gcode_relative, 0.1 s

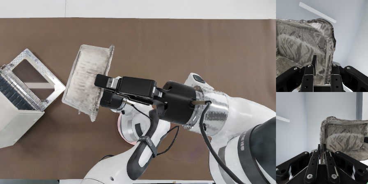R 504 61 564, 25 95 16, -1 17 -99, 10. L 522 169 402, 16 58 80, 28 75 -60, 24. Camera 451 -3 874, 11 1 -99, 0 -100 0

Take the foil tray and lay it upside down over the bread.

T1 G91 G1 X0.0 Y0.0 Z0.0 A0.0 B0.0 C0.0 S9.7
T2 G91 G1 X0.0 Y0.0 Z0.0 A0.0 B0.0 C0.0 S24.0
